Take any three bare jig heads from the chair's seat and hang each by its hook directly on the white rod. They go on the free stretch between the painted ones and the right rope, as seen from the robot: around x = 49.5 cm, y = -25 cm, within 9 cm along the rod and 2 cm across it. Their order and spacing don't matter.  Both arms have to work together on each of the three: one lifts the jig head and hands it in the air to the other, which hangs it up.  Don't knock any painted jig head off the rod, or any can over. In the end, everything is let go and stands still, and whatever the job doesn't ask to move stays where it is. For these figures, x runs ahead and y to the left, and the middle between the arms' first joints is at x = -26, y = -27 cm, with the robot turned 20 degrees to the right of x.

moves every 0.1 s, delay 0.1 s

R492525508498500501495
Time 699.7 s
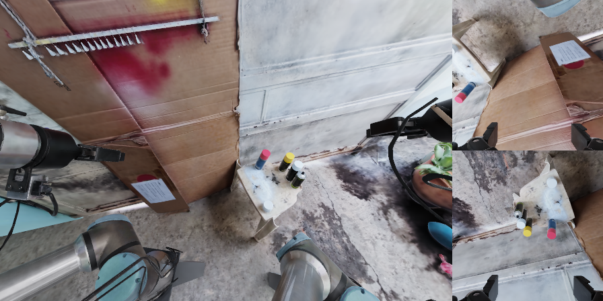C556 R598586312507586550401501512087 L415590310505588548401498515088

R483550516495500501495
R475574524493499502490
R470590529492499502490
R466598531491499502487
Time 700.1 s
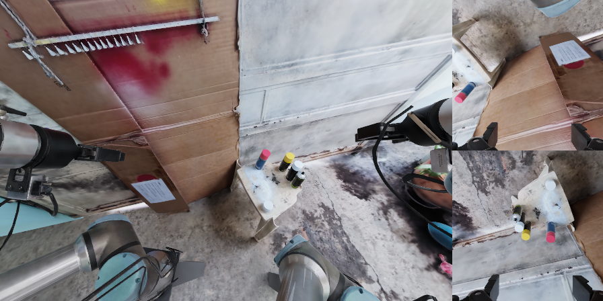C556 R594598316506588546401500512082 L415590310505588548401498515088

R465602532491499502490
R464603532490500502487
R463604532490500502490
R463604532490500502487
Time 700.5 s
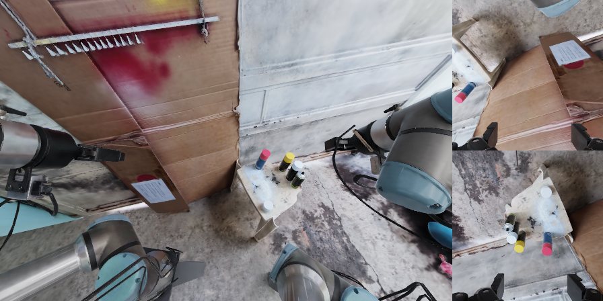C556 R588619323504591540401499511074 L415590310505588548401498515088

R463605532490499502490
R463605532491499502487
R463605532491499502490
R463605532491499502487
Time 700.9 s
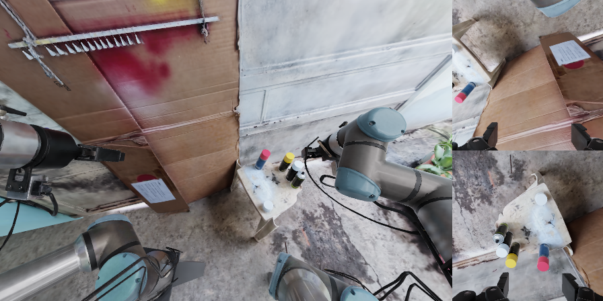C556 R579644332502594533401498511064 L415590310505588548401498515088

R463605532490499502490
R463605532490499502487
R463605531490499502491
R464605532490500502488
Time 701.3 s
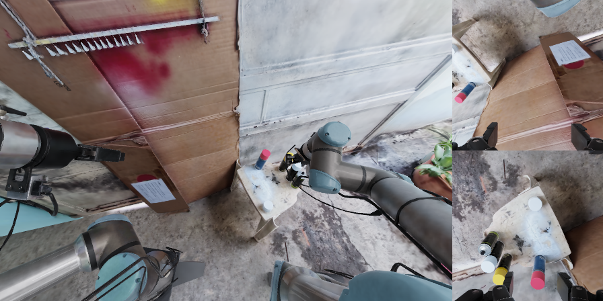C556 R571669340500597525401497510054 L415590310505588548401498515088

R464604533491500502491
R464604533491500502488
R464605532491499502490
R464605532490499502487
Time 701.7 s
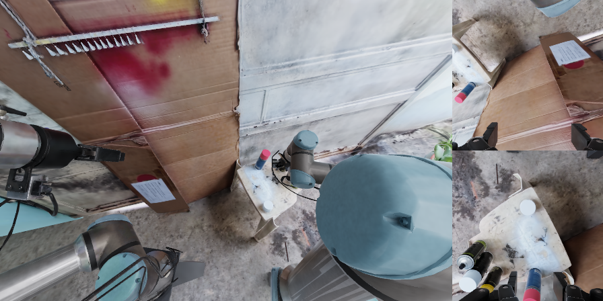C556 R563694348498598517401496510045 L415590310505588548401498515088

R464605532490499502490
R464605532490499502487
R464605532490499503490
R465605532491499503487
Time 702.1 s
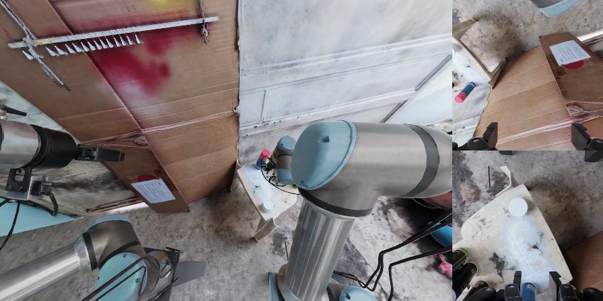C556 R554719356496600509401495510035 L415590310505588548401498515088

R465605531491500503490
R469604528491500502488
R472603525492500502491
R478604518494500501493
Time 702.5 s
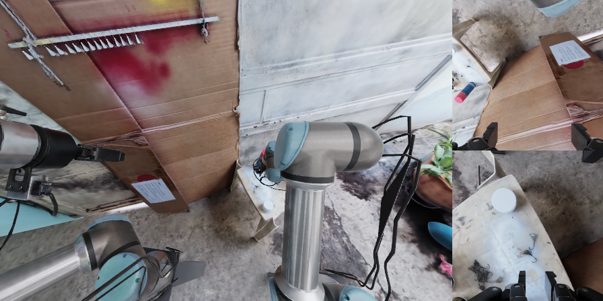C556 R546747365493600501401493510023 L415590310505588548401498515088

R483604513496500501500
R489603508
R493602504
R496590501
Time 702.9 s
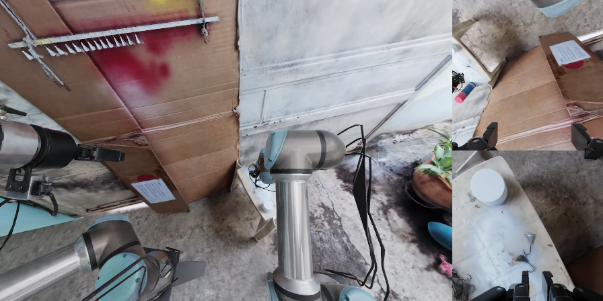C556 R543769368493600497401493511019 L415590310505588548401498515088

R497578500
R498555499
R498535499
R499519499
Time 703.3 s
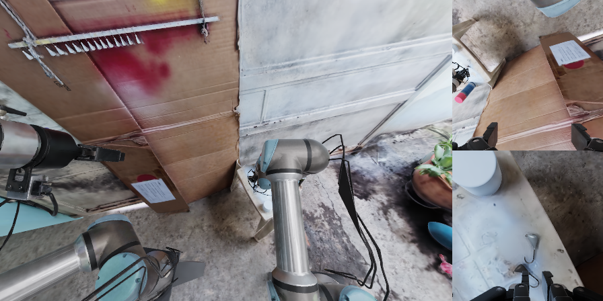C556 R542788368493600497401493511019 L415590310505588548401498515088

R499510500
R499504500
hold
R499498500
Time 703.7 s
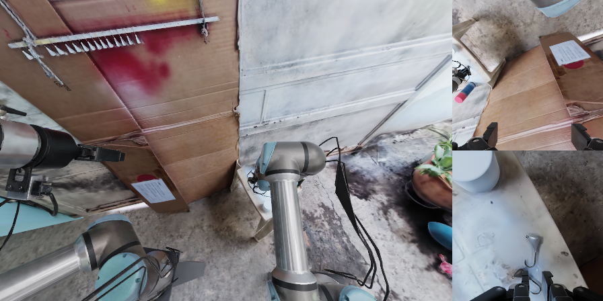C556 R542792368492600497401493511019 L415590310505588548401498515088

R500497500
R500496500
R500496500
R500496500
R500497501
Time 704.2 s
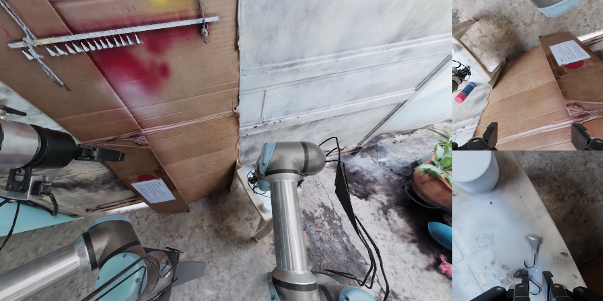C556 R542792368492600497401493511019 L415590310505588548401498515088

hold
hold
hold
hold
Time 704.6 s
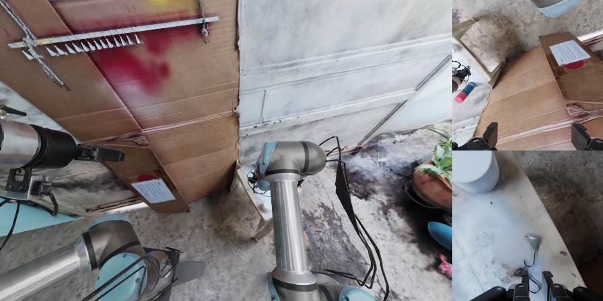C556 R542791368492600497401493511019 L415590310505588548401498515088

hold
R499508493
R497515485500499501500
R496522479
R495526473499499502500
R495526477
R496525482
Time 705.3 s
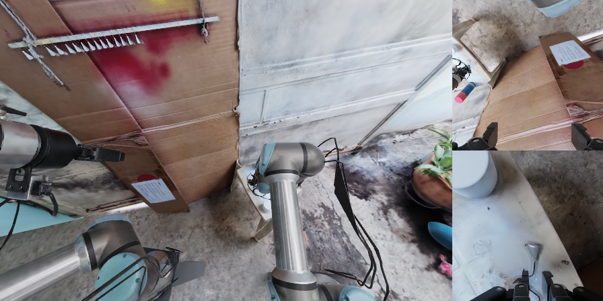C556 R541795365492600497401492510019 L415590310505588548401498515088

R497519488
R499513492
R499508496
R500505498
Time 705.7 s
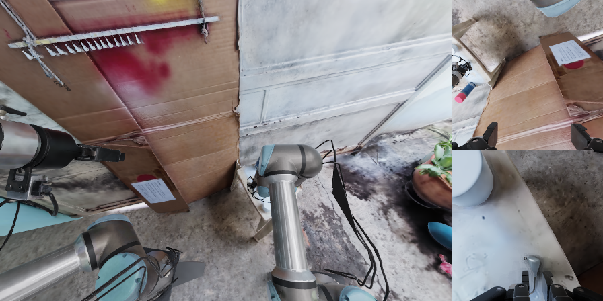C556 R540799361491600497401491510019 L415590310505588548401498515088

R500503498
R500502499
hold
hold
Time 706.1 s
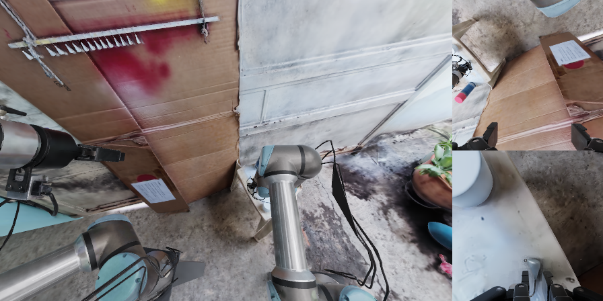C556 R540800361491600497401491510019 L415590310505588548401498515088

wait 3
R500503500 L513501515504508501500
R499506500 L526503529508515502500
R499508500 L538505543511522503500
R499508500 L546506551514527504500
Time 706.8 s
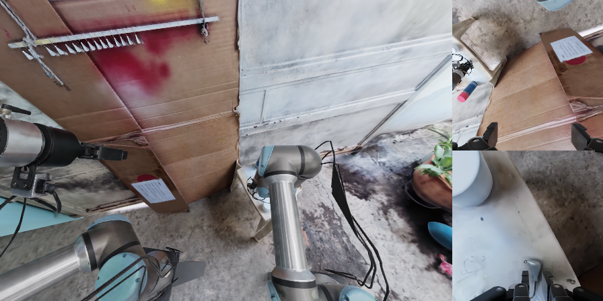C556 R540801361491600497401491510019 L419591314508586550403496522088

R499507499 L549508554515529505500
R499505499 L551510555517530506500
R499503499500500500480 L551513553518530507500
R499502500500500500480 L550515552519529507500
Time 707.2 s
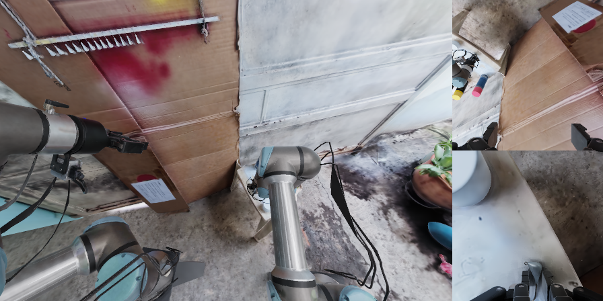C556 R540803361491600497401491510019 L430592325517580557410490542088

R499501500500500500480 L550518548520529507500
L549521546520528507500
R499500500500500500487 L549524543521527508500
R500500500500500500490 L548527540522526509500
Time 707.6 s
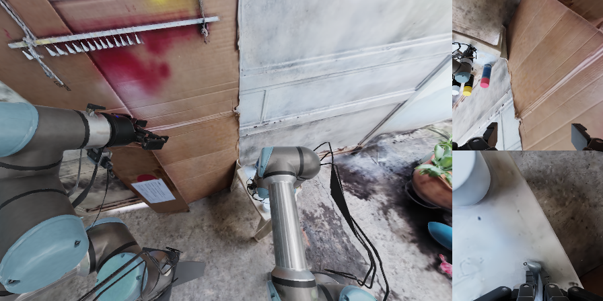C556 R540803361491600497401491510010 L442596337528572564423477560088

R500500500500500500490 L547530537523525510500
R500499500500500500490 L547532534524524510500
R501494500 L547535530525524510488
R501490500 L546538528525523510488
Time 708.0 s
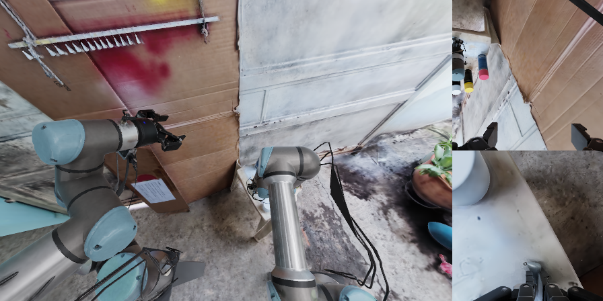C556 R540803361491600497401491510010 L454603346537561570439459568088

R503474500 L545541524526521511461
R504458502 L544544522527520511461
R507436503500500500495 L543547519527519511460
R509418504 L542549516528519511460
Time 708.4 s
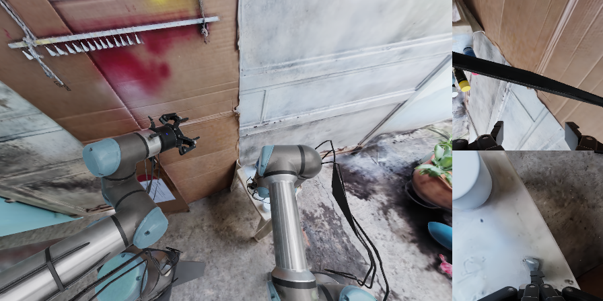C556 R540798361491599496401491510000 L466612353546549574456440567069

R511405505 L541552513528517512460
R500500500 L500500500500500500471
R500500500 L500500500500500500481
R498518499 L491489498494497498484
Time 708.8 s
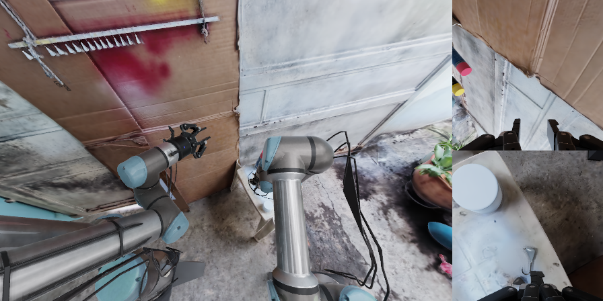C556 R541783361491599496401491510000 L475623356553538576469425558031

R499511499 L490488497494496497495
R499504500 L493491498496498498500
L496495499
L498497500
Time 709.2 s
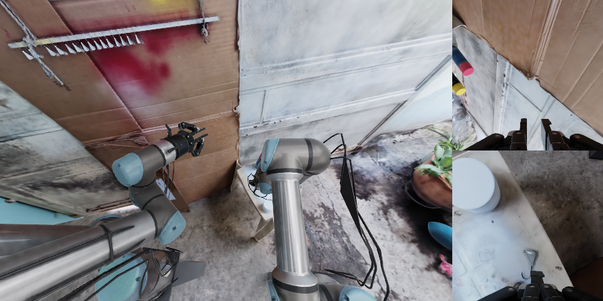C556 R541787361491599496401491510000 L473620356551540576467428561020

L499498500
hold
hold
hold
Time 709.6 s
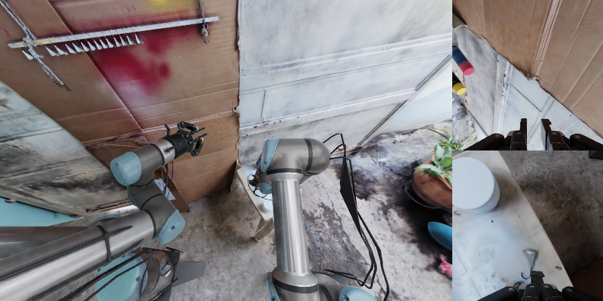C556 R541787361491599496401491510000 L472620355551541575466429561020

hold
hold
R500510499500500500520
R500520498500500500520
R500530497500500500520
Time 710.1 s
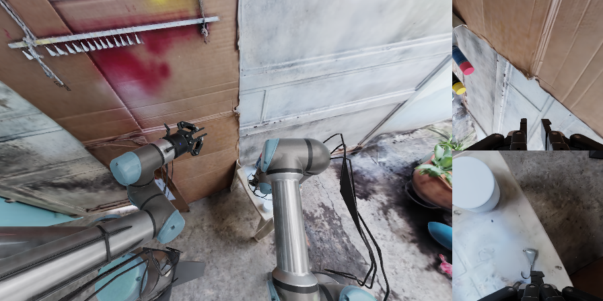C556 R541787361491599497401491510000 L472620355551541576466429561020

R499537497499500500520
R499537497499500500513
R499535497
R499529497
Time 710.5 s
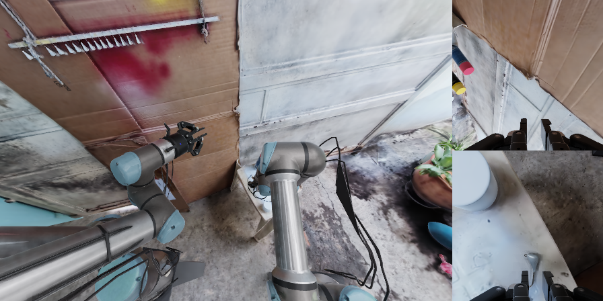C556 R541796361491599496401491510020 L472620356551541576466429561020

R499524498
R499519498
R499514499
R499511499
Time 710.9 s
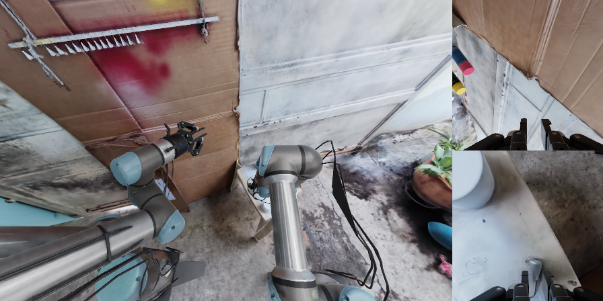C556 R540801360491599496401491510020 L472620356551541576466429561020

R499508499
R499505499
R499503499
hold
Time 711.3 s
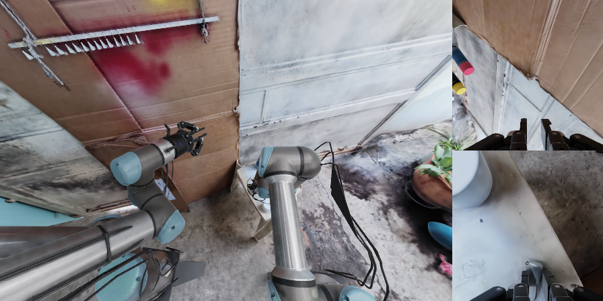C556 R540803360491599496401491510020 L472620356551541576466429561020

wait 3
R500501500
R499501501
R499501501
R499502502
R499501501
hold
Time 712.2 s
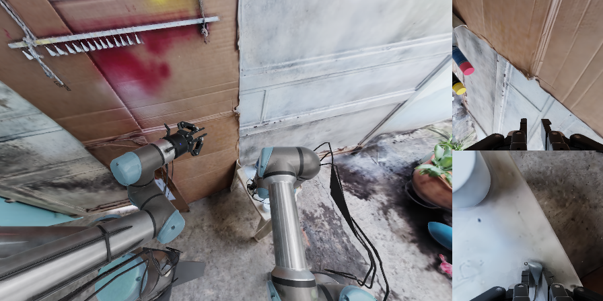C556 R540804360491599496401491510020 L472620355551541576466429561020

hold
hold
R500500500500500500480 L506509500504502502500
R500500500500500500480 L511519500508504504500
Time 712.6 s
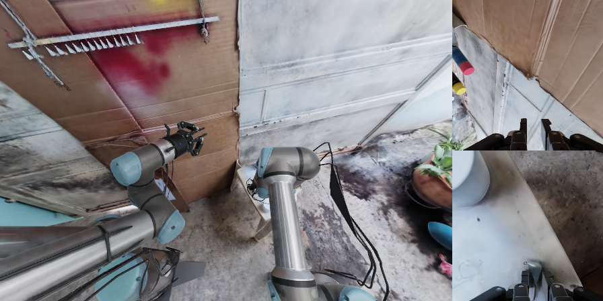C556 R540804360491599496401491510020 L472620355551541576466429561020

R500500500500500500480 L516528500512506506500
L519534500515507507500
R500500500500500500486 L521537499517508507500
R500500500500500500488 L521538499517508507500
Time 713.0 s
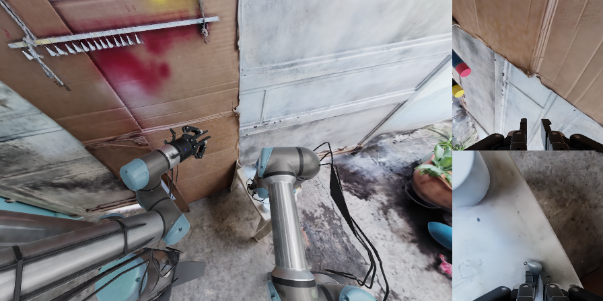C556 R540804360491599496401491510011 L476625356553536577472422556020

R500500500500500500488 L521538499517507507500
R500500500500500500488 L521539499517507507500
R500495500 L521539499517507508500
R501490500 L521539498518507508500
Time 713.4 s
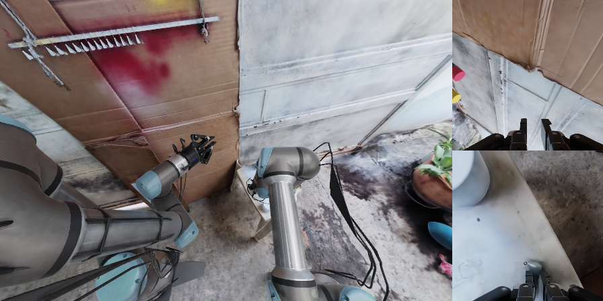C556 R540804360491599496401491510011 L481634356557528578479414546020

R502475501 L521539498518506508500
R504461502 L522539499518506507500
R506438504 L522539499517505507500
R508420505 L522540499517505507500
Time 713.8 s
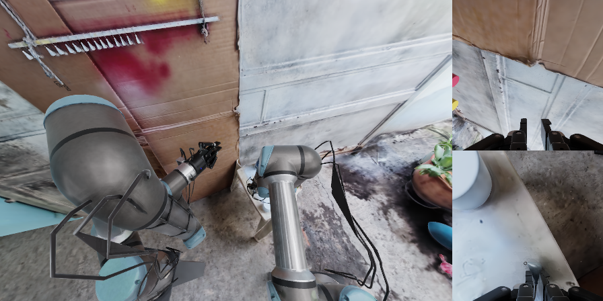C556 R540799360491599495401491510011 L486643355559519578487407533020

R510406505 L522540499517504507500
R510397505 L522540499517504506500
R506393508501497499490 L521540499517504506500
R502392511501494499490 L521540499517503506500
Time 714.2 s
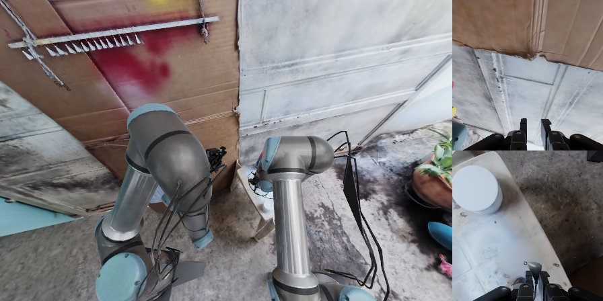C556 R542779361491599495401491510011 L492653355562511578493402520020

R493392519502485498490 L523542503517503506500
R484393525502477498490 L525545506517502506500
R475394531503471498490 L524543511513502505500
R470395535503466498490 L522541514509501503500
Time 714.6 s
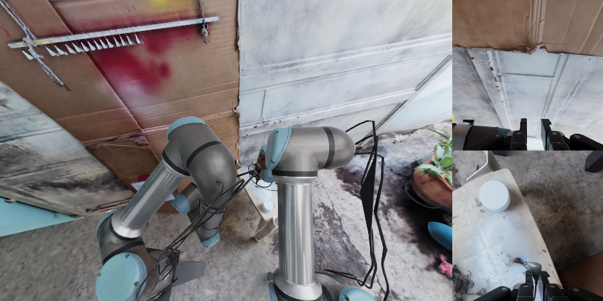C556 R541753366492600496400492499011 L498662356563503577498400506020

R468394539504464498490 L522539518505501502500
R466394540504463497490 L521538522
R466394540504463497490 L522539525
R465394540504463497490 L523540528
